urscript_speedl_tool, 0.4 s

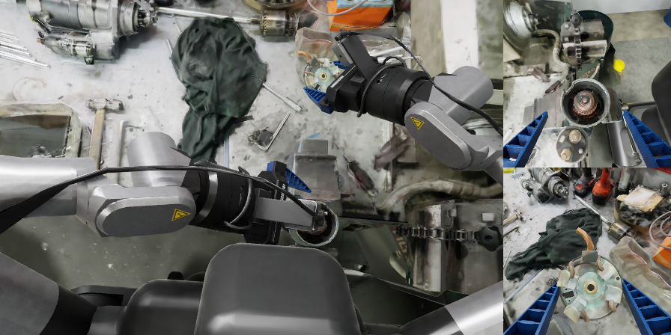R 141 763 327, -53 70 47, 70 5 71, 76. L 81 691 40, 72 68 -12, -16 1 -99, 100. Camera 983, 0 98 19, 100 0 0

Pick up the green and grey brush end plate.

speedl(in_tool([0.154, -0.028, -0.114, 0.04, 0.51, -0.36]), a=5) # right
rq_move(167) # right
speedl(in_tool([0.000, 0.000, 0.000, 0.00, 0.00, 0.00]), a=5) # left
rq_move(1) # left
